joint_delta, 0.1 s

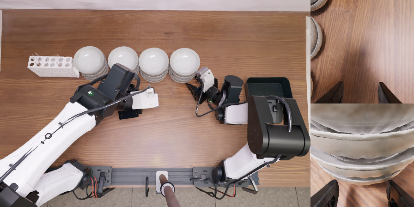R joints -4 107 27 44 -38 -24, 373 -164 36, 66 59 -46, 66 -75 -1, 49. L joints -32 79 56 -42 14 49, 247 47 140, 22 -42 -88, -97 -15 -17, 37. Camera 59 -4 785, 28 -1 -96, 1 -100 1

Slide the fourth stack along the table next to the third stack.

R488479489482489489501 L500500500500500500501
